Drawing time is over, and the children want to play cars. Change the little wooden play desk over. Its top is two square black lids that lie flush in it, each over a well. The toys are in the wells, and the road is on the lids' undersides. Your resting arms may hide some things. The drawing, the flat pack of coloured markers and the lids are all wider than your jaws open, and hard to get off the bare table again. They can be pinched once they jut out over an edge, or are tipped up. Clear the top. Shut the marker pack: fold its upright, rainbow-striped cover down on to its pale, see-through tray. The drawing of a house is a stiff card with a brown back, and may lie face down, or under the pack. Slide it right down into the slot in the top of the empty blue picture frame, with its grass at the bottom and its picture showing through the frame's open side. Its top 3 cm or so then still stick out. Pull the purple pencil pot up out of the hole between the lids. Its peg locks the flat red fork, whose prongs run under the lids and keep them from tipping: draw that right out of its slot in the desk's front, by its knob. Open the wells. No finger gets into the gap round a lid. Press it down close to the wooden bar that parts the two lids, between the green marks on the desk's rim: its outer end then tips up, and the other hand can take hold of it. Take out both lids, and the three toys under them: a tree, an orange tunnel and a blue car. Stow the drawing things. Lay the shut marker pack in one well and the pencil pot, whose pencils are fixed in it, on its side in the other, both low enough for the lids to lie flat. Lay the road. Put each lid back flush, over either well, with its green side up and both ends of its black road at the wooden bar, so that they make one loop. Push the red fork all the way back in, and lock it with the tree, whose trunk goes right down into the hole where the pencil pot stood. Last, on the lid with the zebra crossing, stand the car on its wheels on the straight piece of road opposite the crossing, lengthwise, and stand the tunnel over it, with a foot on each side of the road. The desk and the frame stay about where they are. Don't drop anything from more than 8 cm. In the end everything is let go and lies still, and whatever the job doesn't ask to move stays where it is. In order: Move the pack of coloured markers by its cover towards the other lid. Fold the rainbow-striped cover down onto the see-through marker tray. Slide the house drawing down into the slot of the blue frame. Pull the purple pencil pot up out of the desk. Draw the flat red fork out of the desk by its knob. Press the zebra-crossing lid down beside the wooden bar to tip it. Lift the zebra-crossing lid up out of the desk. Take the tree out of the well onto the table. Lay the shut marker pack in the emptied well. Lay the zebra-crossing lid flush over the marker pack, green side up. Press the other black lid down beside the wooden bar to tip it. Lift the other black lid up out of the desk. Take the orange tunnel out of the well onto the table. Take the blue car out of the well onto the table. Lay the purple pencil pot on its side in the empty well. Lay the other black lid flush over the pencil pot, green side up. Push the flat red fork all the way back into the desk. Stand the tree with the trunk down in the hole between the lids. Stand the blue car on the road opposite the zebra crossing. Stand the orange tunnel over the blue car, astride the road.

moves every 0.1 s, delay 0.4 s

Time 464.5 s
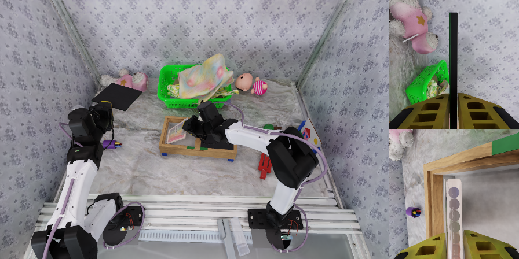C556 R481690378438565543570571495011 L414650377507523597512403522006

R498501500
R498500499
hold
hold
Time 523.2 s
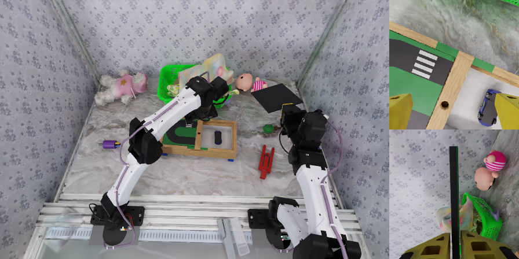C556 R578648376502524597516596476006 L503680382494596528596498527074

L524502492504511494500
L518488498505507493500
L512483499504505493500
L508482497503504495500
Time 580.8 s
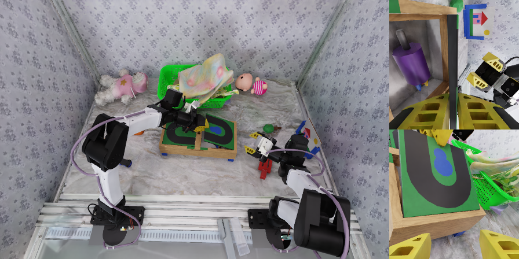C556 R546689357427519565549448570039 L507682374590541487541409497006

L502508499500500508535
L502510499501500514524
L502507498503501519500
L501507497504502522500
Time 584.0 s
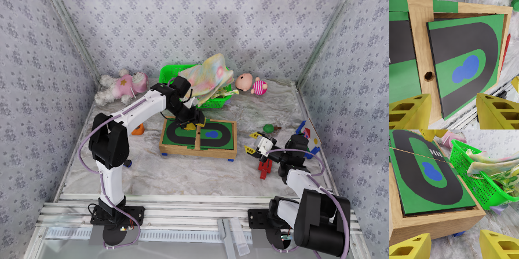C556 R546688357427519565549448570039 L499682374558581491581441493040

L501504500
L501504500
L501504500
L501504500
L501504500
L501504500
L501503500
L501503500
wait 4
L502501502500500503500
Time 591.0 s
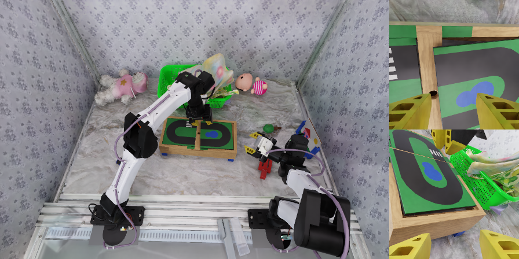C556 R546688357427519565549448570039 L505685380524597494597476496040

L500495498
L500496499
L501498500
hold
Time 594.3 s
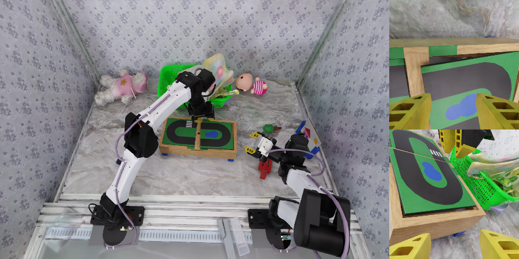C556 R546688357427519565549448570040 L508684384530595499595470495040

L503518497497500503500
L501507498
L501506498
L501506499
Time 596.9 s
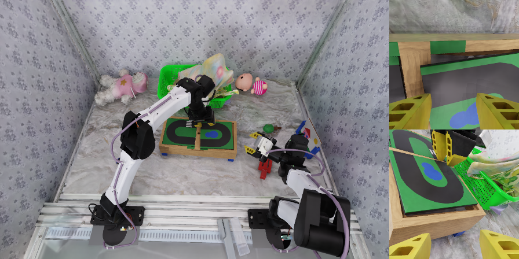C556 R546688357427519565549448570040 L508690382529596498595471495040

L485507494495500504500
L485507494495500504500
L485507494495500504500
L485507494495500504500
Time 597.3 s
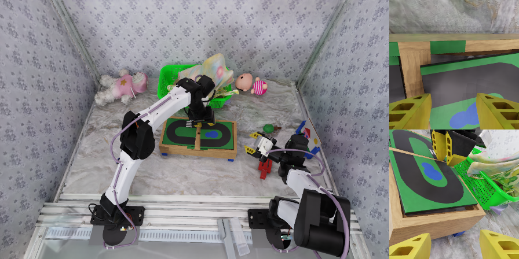C556 R546688357427519565549448570040 L508690382530596498595470495040

L485507495495500504500
L485508495495500504500
R500500500500500500505 L487506495496500504500
R500500500500500500505 L489504496497500503500
L493501497498500502500
L498497498499500500500
L499495499
L500492499500500499500
R498500508495501501500 L500483500502500497500
R497499515490503501500 L500474500504500495500
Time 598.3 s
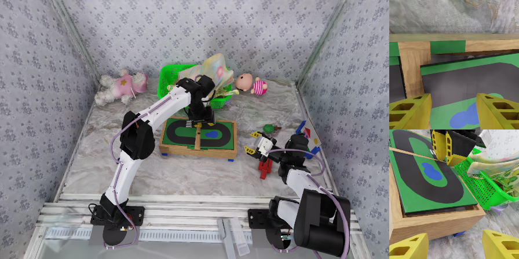C556 R546688357427519565549448570044 L508690382530596498595470495040

R491499533476509503500 L498463506508498493500
R485502546463514504500 L496452512512496491500
R479509551453520502500 L486441530517490490500
R478517550448525500500 L478431550524485489500
R474526539447530495500 L469423566529480489500
R473531531447532491500 L459419577532475489500
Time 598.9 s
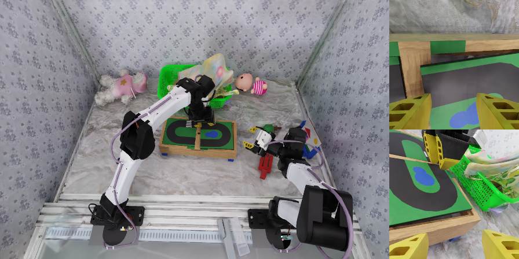C556 R543685363427523564550454573044 L508690382530595498595470495040

R471533519451535486500 L454412579534474489500
R473532512455536482500 L453406575535474489500
R474529500462537477500 L451400570536474489500
R477526493468538473500 L448396565536473489500
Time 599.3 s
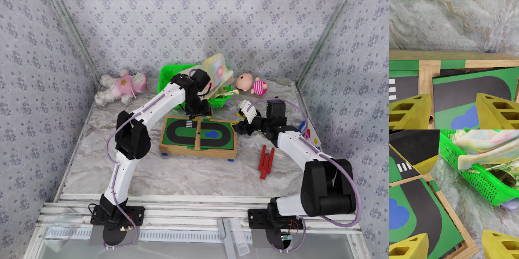C556 R531681381436548560561485577044 L504683390533594511594467502040

R481521483476537470500 L443393559536473489500
R484516478483536467500 L439390555536473489500
R492515475490533467500 L438389543536476489500
R498513475496530467500 L438387532535478489500
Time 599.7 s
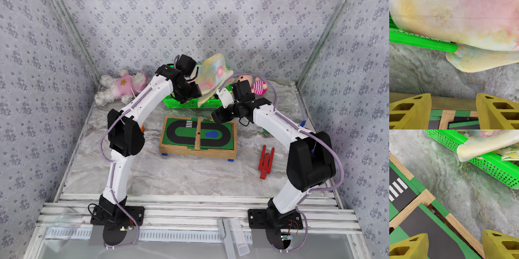C556 R514682389458576550579503562044 L492673409531587537590461517040

R512521480498524473500 L449392503531489489500
R520527488499518479500 L458402478528499490500
R525526494499513485500 L468417456524509491500
R523522500500510488500 L476422447525516491500
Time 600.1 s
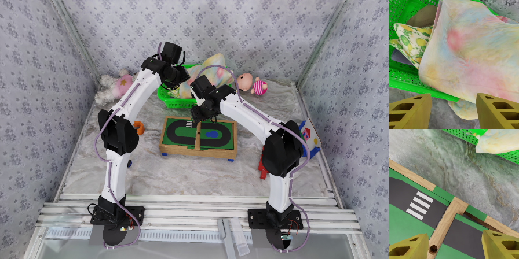C556 R498683386488588545591491541044 L479659423525576560583451527040

R519522498499507489500 L483431441526520491500
R516521498499505490500 L486441438527522492500
R514523498498504491500 L490453434528523493500
R514525499498503491500 L493459433529523494500
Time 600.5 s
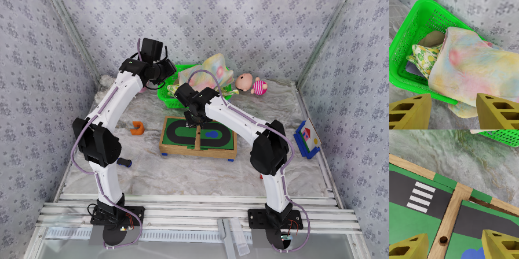C556 R497685382505589545593479529044 L467646415528567569578443524040

R512526500499503492500 L495467433531523495500
R510527501499503493500 L497472434532523495500
R509524502500503493500 L499482438532522495500
R508521503501503494500 L501489441531522495500
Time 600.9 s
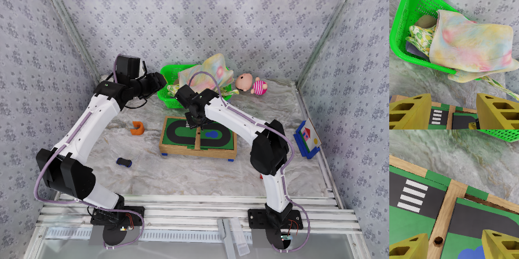C556 R498687382509589545594477527044 L461644393545559567577436506040

R508519503501503494500 L508502456524520494500
R509518502500503494500 L514511470517517494500
R509515502500503494500 L519522482508514493500
R509515502500503494500 L521529487502512492500
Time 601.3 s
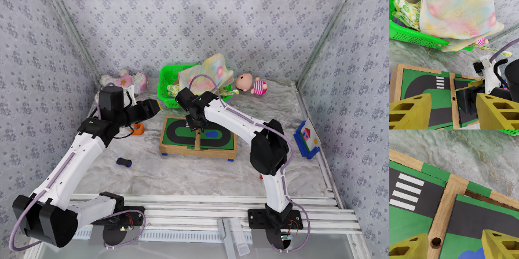C556 R499690381510589544593477527044 L458651370561549563572432483040

R509515502500503494500 L522531484498511491500
R509515502500503494500 L522534483495509490500
R508514501500503494500 L519534479494508490500
R506511501500502495500 L517533476493507489500
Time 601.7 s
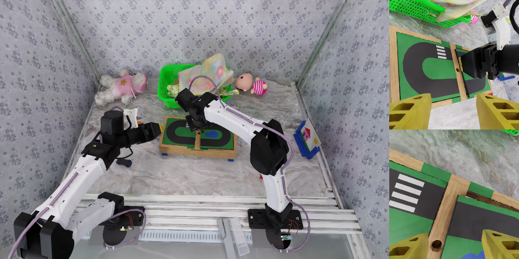C556 R499691381510589544593477527044 L460669359571548552566429476040

R503505501 L514519481496506490500
L512507487500505490500
L510488499506504491500
L509479506510503492500
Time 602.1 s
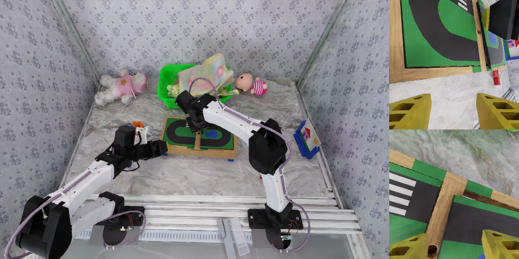C556 R500695381514589543593473525044 L465691350576555536562423487040

L507475509511502493500
L507475509511502493500
L505477508511502494500
L505478508511502494500
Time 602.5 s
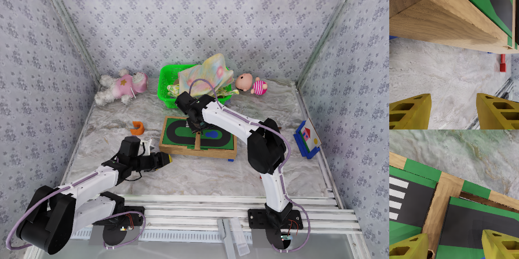C556 R501695382516588544593471524044 L466702343578557526560420495040

L504480507509502495500
L503484506508501496500
L501489504505500498500
L500494503503500499500
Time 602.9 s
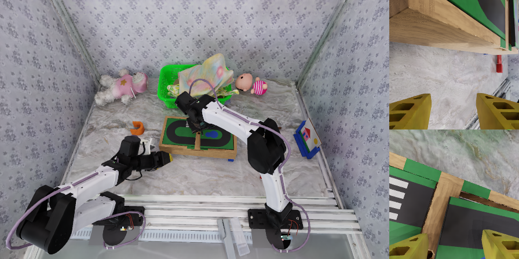C556 R501695382516588544593471524044 L467700344579554527558419493040

L499498501
hold
hold
hold
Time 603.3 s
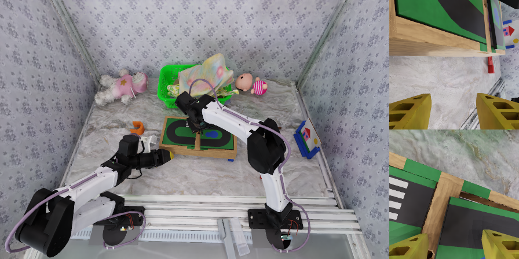C556 R501695382516588544593471524044 L469696345582549529554417486040

hold
R501499500
R502500500
R504500502
R505500502
R507500504
R508501505
R508501505
R508501505
R507500504
R508500504
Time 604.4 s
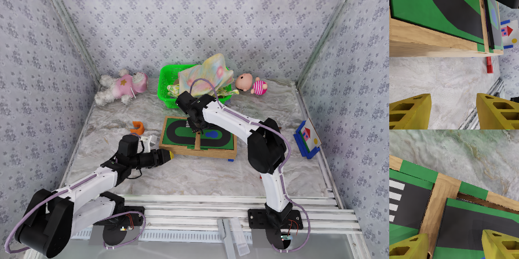C556 R502695383517588544593471523044 L469696345582548529554417486040

R508499505
R508499505
R509499505
R508499503
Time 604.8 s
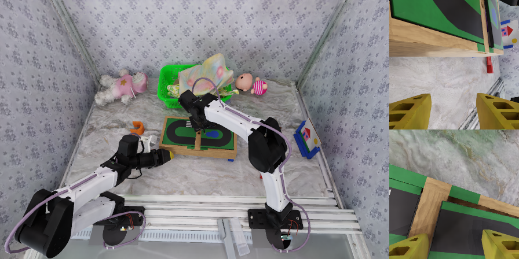C556 R504696384517588543593470523044 L469696345582549529554417486040

R506499501
R505499500
R505499500
R505499500
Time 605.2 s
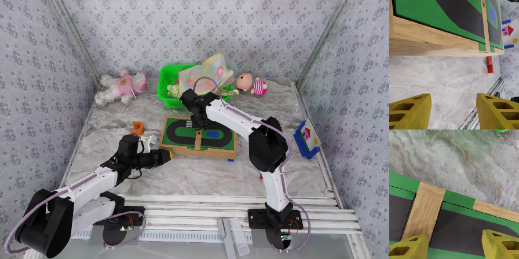C556 R505696385517588544593470523044 L469696345582549529554417486040

R505499500
R504499500
R502498499
R497495498
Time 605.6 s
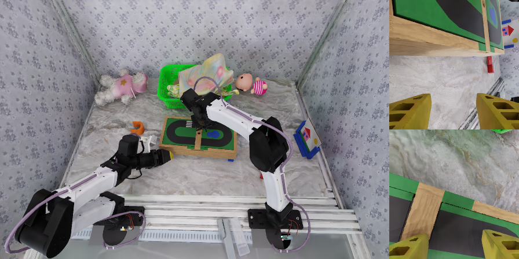C556 R506696386517588544593471524044 L469696345582549529554417486040

R495495498
R495495498
R496495499
R497495499
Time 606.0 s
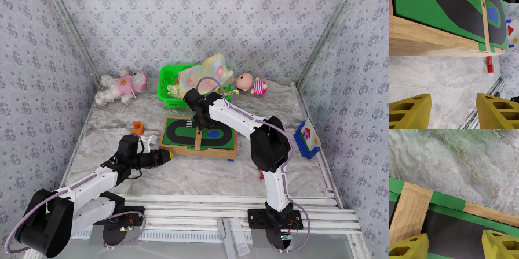C556 R508697386518589543592470524044 L469696345582549529554417486040

R497495499
R498496499
R498498500
R498499500
hold
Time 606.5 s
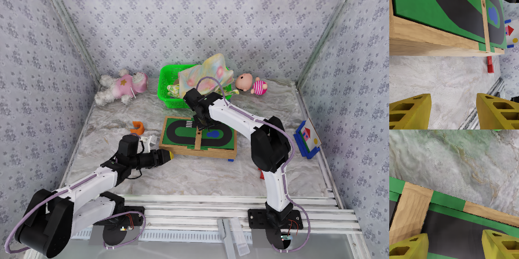C556 R508697386517589543593470524044 L469696345582549529554417486040

hold
hold
hold
R499494500
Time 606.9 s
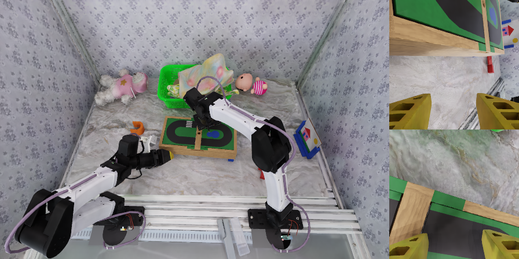C556 R508696386516589543593471524044 L469696345582549529554417486040

R499489500
R503479498500502501500
R506472494
R517473484500505501500
R526475474501509502500
R530481470501511502500
R534491466500513502500
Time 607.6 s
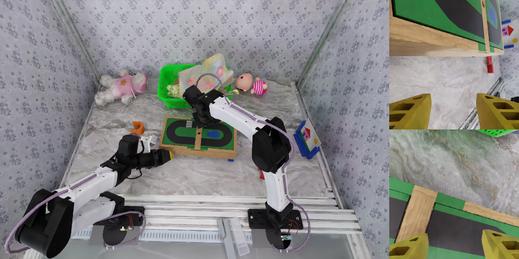C556 R507692386515589544593472524044 L469696345582549529554417486040

R535500466499513501500
R537505465499514501500
R528504476500512501500
R527505476501512501500
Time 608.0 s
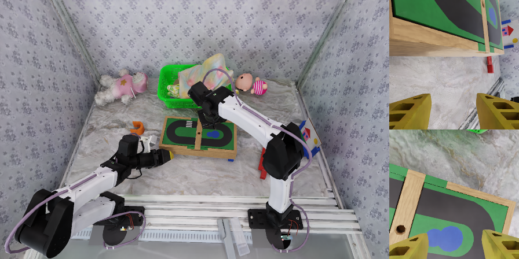C556 R512682379514588545595476519044 L469696345582549529554417486040

R529508475501512501500
R535511469501514501500
R526507479502511501500
R526508479503512502500
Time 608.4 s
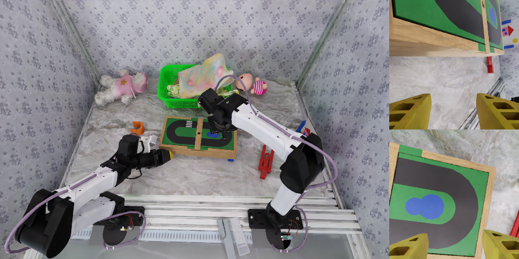C556 R521680369515589543597479509044 L469696345582549529554417486040

R528513477502512501500
R534518471502514501500
R525512481503512501500
R525514482504512501500
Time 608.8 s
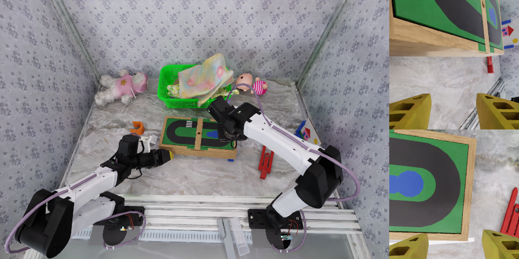C556 R529680360516589542598482501044 L469696345582549529554417486040

R527518481503512501500
R533524475503513501500
R525516484504511500500
R524518486504512501500
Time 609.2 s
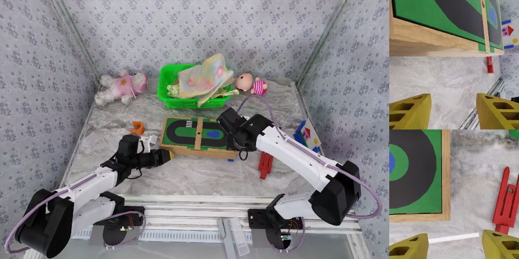C556 R536683351517590541599485492044 L469696345582549529554417486040

R525522485504513501500
R532529478503514500500
R525521485504512500500
R522521489504512500500
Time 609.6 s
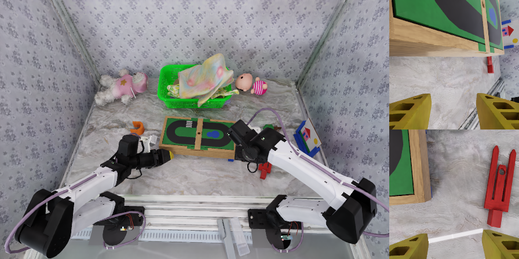C556 R544687343517590541598489484044 L469696345582549529554417486040

R521522490504511499500
R523525488503511498500
R521521491504510499500
R518517494504509498500
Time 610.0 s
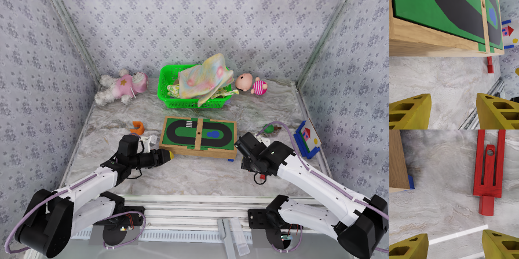C556 R550693336517590540596493475044 L469696345582549529554417486040

R515514498504508497500
R513513499503507497500
R513513500503507497500
R513512499503506497500
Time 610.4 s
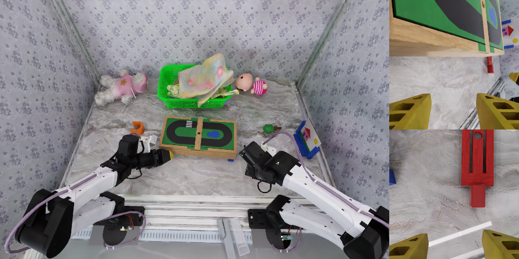C556 R555699331518590539595495468044 L469696345582549529554417486040

R512512500503506497500
R512512500503506497500
R513513500503506496500
R512511501503506496500
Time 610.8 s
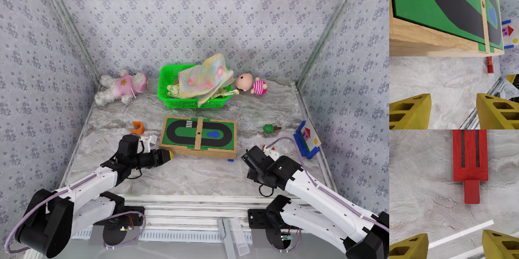C556 R557701329518590539594496465044 L469696345582549529554417486040

R510508503503505496500
R508506504503505496500
R508506504503504496500
R508506504503504496500
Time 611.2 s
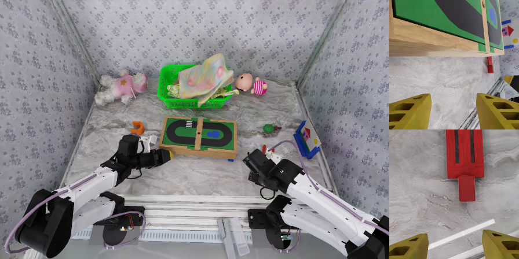C556 R558703327518590539593497463044 L469696345582549529554417486040

R508506504503504496500
R507504504503503496500
R504501503502502498500
R502500502
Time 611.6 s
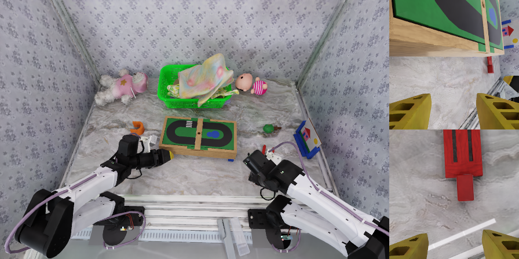C556 R559704327519590539592497461044 L469696345582549529554417486040

hold
hold
hold
hold
